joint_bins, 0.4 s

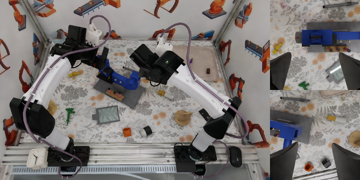R joints 50 94 105 -77 37 61, 282 -90 285, 67 -14 -73, -30 -95 -8, 68. L joints -16 90 89 -45 8 11, 391 176 245, 61 -33 -72, -48 -88 0, 95. Camera -172 7 954, 49 -2 -87, -1 -100 2

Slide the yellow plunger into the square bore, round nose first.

154 164 154 117 154 186 180 128 128 128 128 128 128 255
